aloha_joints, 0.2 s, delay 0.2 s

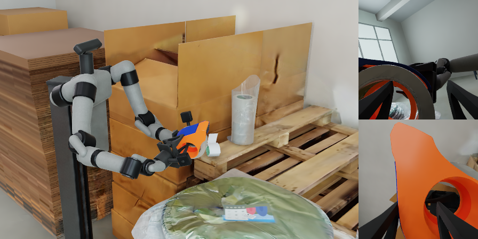R joints -24 37 10 -72 88 80 -59, 529 -240 266, 36 86 35, 32 23 -92, 43. L joints -14 -3 -27 -77 27 -29 -66, 490 -156 258, -5 -87 48, -95 -10 -28, 64. Camera 1008 -1587 874, -32 88 -34, 94 35 0
[-0.253, -0.053, -0.463, -1.347, 0.470, -0.512, -1.153, 0.71, -0.413, 0.641, 0.178, -1.252, 1.534, 1.397, -1.030, 0.48]

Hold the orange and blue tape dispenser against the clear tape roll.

[-0.266, -0.028, -0.404, -1.357, 0.523, -0.479, -1.207, 0.98, -0.418, 0.641, 0.178, -1.251, 1.535, 1.397, -1.042, 0.00]
